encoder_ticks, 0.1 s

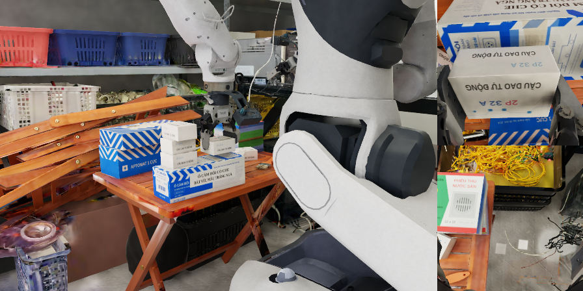R joints -99 -79 95 -126 -78 -4 65, 461 -256 268, 81 9 -57, 11 -99 1, 126. L joints 2 -59 48 -112 117 -42 0, 268 174 109, 1 -1 -100, 0 100 -1, 83. Camera -499 786 334, 76 -61 -22, -62 -78 0
923,1154,3130,613,1164,2005,2783,126,2072,1381,2597,774,3376,1566,2051,83

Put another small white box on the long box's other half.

923,1154,3130,613,1164,2005,2783,126,2090,1376,2608,789,3377,1577,2039,69
